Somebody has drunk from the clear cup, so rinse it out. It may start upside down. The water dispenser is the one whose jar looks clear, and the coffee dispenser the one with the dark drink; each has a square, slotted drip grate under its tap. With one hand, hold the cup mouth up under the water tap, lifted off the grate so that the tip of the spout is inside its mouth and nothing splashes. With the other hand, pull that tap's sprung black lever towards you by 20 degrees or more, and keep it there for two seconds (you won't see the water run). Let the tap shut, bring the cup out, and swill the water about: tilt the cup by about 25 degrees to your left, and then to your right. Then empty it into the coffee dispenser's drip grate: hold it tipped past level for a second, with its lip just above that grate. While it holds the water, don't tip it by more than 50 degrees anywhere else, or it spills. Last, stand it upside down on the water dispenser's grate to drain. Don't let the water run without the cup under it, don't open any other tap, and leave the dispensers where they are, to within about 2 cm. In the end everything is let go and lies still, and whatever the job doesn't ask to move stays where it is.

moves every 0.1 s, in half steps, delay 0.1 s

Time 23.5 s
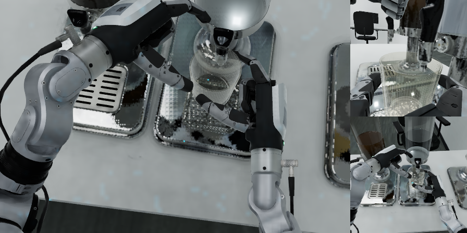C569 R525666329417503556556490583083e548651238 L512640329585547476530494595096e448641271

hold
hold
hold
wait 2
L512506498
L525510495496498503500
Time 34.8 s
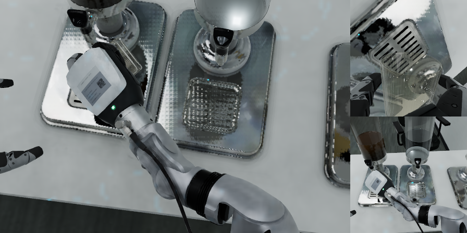C569 R471675334493583555434455560083e531639265 L446651306571552548466465587096e444637211

R504486511506502501490
R504490509
R503494505
hold
hold
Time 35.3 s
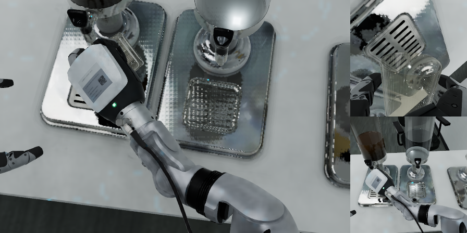C569 R472673335493582557435453559083e531638265 L446651306571552548466465587096e444637211

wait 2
R506500499509500492490
R514500499517498482490
R525498495532498467490
R535500491542496457490
R542496487553492451490
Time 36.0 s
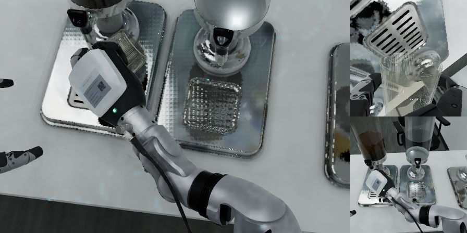C569 R475672335504572570427455551083e533639265 L446651306571552548466465587096e444637211

R547496482557490448490
R558500476557486448490
R565504471557484448490
R580510462553478449490
R589516456551474449490
